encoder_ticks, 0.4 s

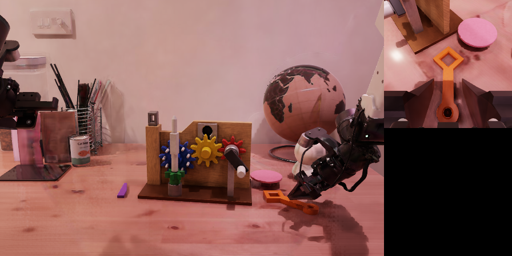R joints -5 102 43 2 -33 -42, 373 -237 33, 48 51 -71, 73 -68 0, 42. L joints -14 33 35 -36 -12 -8, 240 283 213, 82 1 -58, -1 100 1, 28. Camera -338 -16 350, 97 1 -23, 2 -100 0
1992,3204,2538,2076,1671,1570,42,1892,2420,2447,1634,1911,1960,28

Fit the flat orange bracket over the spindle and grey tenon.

1994,3215,2538,2087,1672,1571,43,1898,2421,2450,1633,1923,1967,29
